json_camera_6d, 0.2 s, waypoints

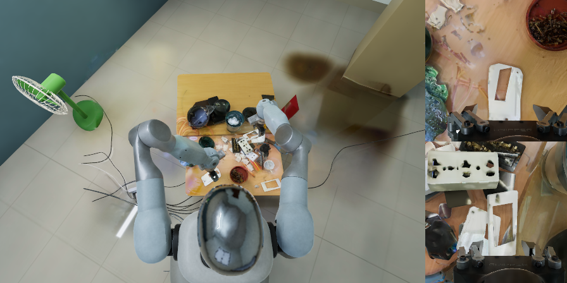R 283 -58 1459, 2 38 93, -41 -84 35, 63. L -14 193 1333, 1 40 92, 57 75 -33, 90. Camera 1358, 0 -40 -92
{"right": {"position": [0.283, -0.058, 1.459], "rotation": [-0.911, 0.390, -0.135, -0.412, -0.841, 0.352], "gripper": 0.063}, "left": {"position": [-0.014, 0.193, 1.333], "rotation": [0.824, -0.523, 0.219, 0.567, 0.755, -0.330], "gripper": 0.090}}

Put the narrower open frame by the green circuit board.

{"right": {"position": [0.282, -0.059, 1.461], "rotation": [-0.911, 0.390, -0.137, -0.413, -0.841, 0.349], "gripper": 0.063}, "left": {"position": [-0.018, 0.199, 1.332], "rotation": [0.823, -0.523, 0.220, 0.568, 0.754, -0.330], "gripper": 0.089}}
